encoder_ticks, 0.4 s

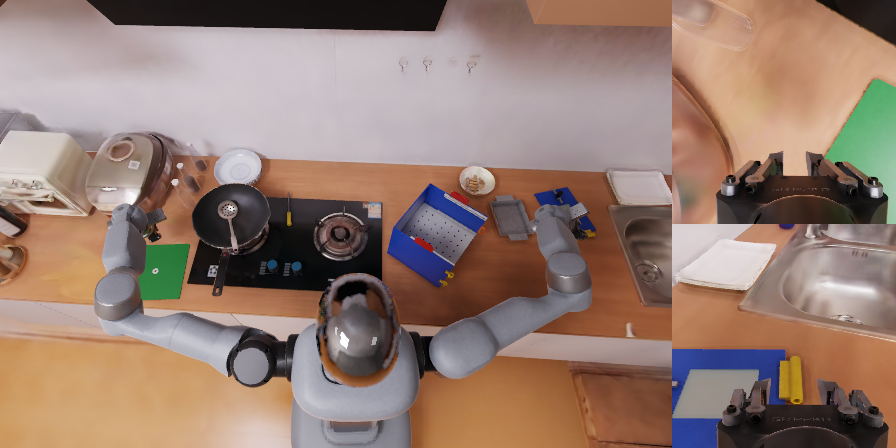R joints 27 27 -104 48 150 2 45, 489 -892 57, 16 -77 -61, -98 -20 0, 49. L joints 133 17 -68 -56 -24 8 47, 528 732 50, 36 19 -91, -80 -45 -41, 24. Camera -138 24 1257, 49 1 -87, -2 -100 -2
2354,2354,869,2597,3752,2076,2560,49,3564,2238,1272,1408,1772,2142,2586,24

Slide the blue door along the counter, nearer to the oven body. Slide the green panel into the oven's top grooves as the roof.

2354,2354,869,2597,3752,2076,2560,50,3577,2247,1272,1419,1763,2147,2586,24
